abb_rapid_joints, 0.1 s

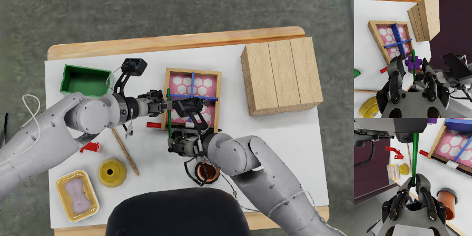R joints -81 -65 58 -111 -33 22 58, 329 -6 146, 26 64 -73, 22 -77 -60, 8. L joints 28 -54 -4 -85 -24 2 -27, 427 -5 175, 19 -77 -61, -27 -64 72, 45. Camera 186 -9 1345, 17 -1 -99, -8 -100 0
T_ROB_R: MoveAbsJ [-81.0,-65.5,57.7,-110.6,-33.3,22.2,57.6], vmax, fine, tool0;
T_ROB_R: g_MoveTo 8.4;
T_ROB_L: MoveAbsJ [27.9,-53.7,-4.4,-84.8,-23.8,2.5,-26.7], vmax, fine, tool0;
T_ROB_L: g_MoveTo 44.8;

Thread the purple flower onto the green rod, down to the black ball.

T_ROB_R: g_MoveTo 0.0;
T_ROB_L: MoveAbsJ [29.8,-51.5,-3.6,-89.0,-22.9,3.5,-24.2], vmax, fine, tool0;
T_ROB_L: g_MoveTo 32.3;
